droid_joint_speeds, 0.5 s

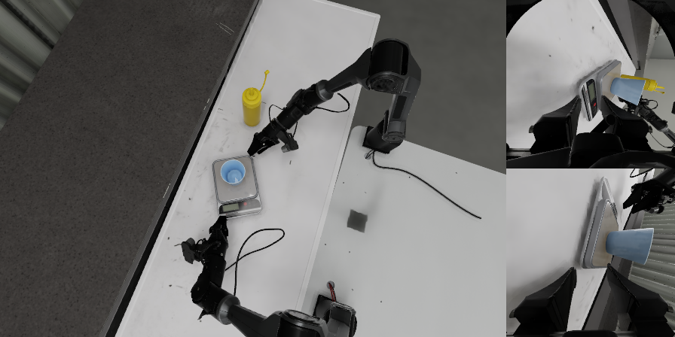R joints 8 114 -48 -74 -43 -55, 380 -91 54, 40 73 -56, 27 49 83, 51. L joints 7 115 -63 -67 60 33, 390 171 61, 20 -75 -63, 17 -60 78, 34. Camera 290 165 855, 9 -24 -97, -93 -36 0

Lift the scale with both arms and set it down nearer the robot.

[0.10, 0.15, -0.15, 0.10, 0.04, -0.03, 0.49, -0.11, 0.16, -0.01, -0.16, -0.13, 0.13, 0.69]
